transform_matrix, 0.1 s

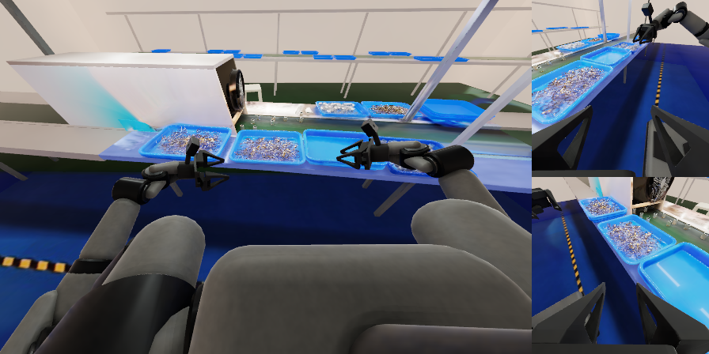R 495 -222 162, 51 72 -47, 82 -58 0, 47. L 439 204 148, 33 -91 -26, -94 -34 0, 89. Base. Camera 62 57 501, 69 0 -72, 0 -100 0
right matrix: 0.273 0.817 0.508 0.495 0.385 -0.577 0.720 -0.222 0.881 0.000 -0.472 0.162; gripper: 0.047
left matrix: 0.087 -0.940 0.329 0.439 -0.248 -0.340 -0.907 0.204 0.965 -0.003 -0.262 0.148; gripper: 0.089
base: 0.000 0.000 0.000

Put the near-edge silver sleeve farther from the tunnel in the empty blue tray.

right matrix: 0.273 0.816 0.509 0.495 0.385 -0.578 0.720 -0.222 0.881 -0.001 -0.472 0.161
base: 0.009 0.004 0.001
